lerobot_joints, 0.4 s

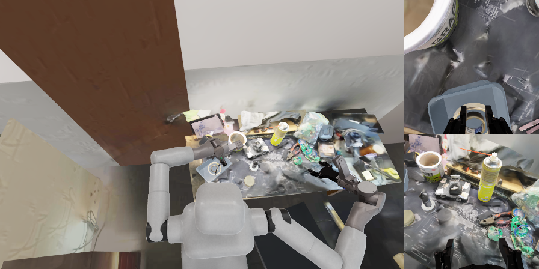R joints -75 49 85 -96 45 17 71, 263 -557 257, 71 37 -60, 48 -88 2, 70. L joints -91 -1 110 -75 -112 62 15, 403 -92 58, 5 -13 -99, -91 -42 1, 29. Camera -94 43 1344, 49 -1 -87, -7 -100 -2
{"right_j1.pos": -75.1, "right_j2.pos": 48.8, "right_j3.pos": 85.1, "right_j4.pos": -95.5, "right_j5.pos": 44.7, "right_j6.pos": 17.0, "right_j7.pos": 71.3, "right_grip.pos": 100, "left_j1.pos": -90.5, "left_j2.pos": -0.6, "left_j3.pos": 109.9, "left_j4.pos": -74.5, "left_j5.pos": -111.8, "left_j6.pos": 62.1, "left_j7.pos": 14.8, "left_grip.pos": 41}

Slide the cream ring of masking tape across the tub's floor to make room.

{"right_j1.pos": -75.1, "right_j2.pos": 48.8, "right_j3.pos": 85.1, "right_j4.pos": -95.5, "right_j5.pos": 44.7, "right_j6.pos": 17.0, "right_j7.pos": 71.3, "right_grip.pos": 100, "left_j1.pos": -88.9, "left_j2.pos": -2.5, "left_j3.pos": 114.5, "left_j4.pos": -72.2, "left_j5.pos": -109.1, "left_j6.pos": 58.2, "left_j7.pos": 11.8, "left_grip.pos": 40}
